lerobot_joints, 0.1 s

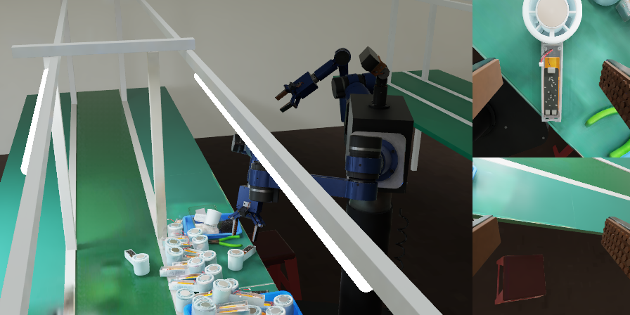R joints 86 -86 -153 76 120 -33, 324 -502 408, 77 2 -63, 31 -88 35, 75. L joints -2 93 -57 95 -89 36, 390 92 92, 12 30 -95, 93 -37 0, 74. Torso joints 81. Base. Camera 151 1874 1104, 14 -92 -37, -99 -15 0
{"right_j1.pos": 86.4, "right_j2.pos": -86.2, "right_j3.pos": -152.7, "right_j4.pos": 76.1, "right_j5.pos": 120.4, "right_j6.pos": -32.8, "right_grip.pos": 99, "left_j1.pos": -1.7, "left_j2.pos": 93.1, "left_j3.pos": -57.4, "left_j4.pos": 95.2, "left_j5.pos": -89.1, "left_j6.pos": 35.6, "left_grip.pos": 98, "t1.pos": 81.1, "forward.pos": 0.0, "left.pos": 0.0, "turn_left.pos": 0.0}

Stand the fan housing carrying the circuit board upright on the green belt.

{"right_j1.pos": 86.4, "right_j2.pos": -86.2, "right_j3.pos": -152.7, "right_j4.pos": 76.1, "right_j5.pos": 120.4, "right_j6.pos": -32.8, "right_grip.pos": 99, "left_j1.pos": -1.3, "left_j2.pos": 95.9, "left_j3.pos": -54.7, "left_j4.pos": 99.2, "left_j5.pos": -93.8, "left_j6.pos": 35.5, "left_grip.pos": 100, "t1.pos": 81.1, "forward.pos": 0.0, "left.pos": 0.1, "turn_left.pos": 0.0}
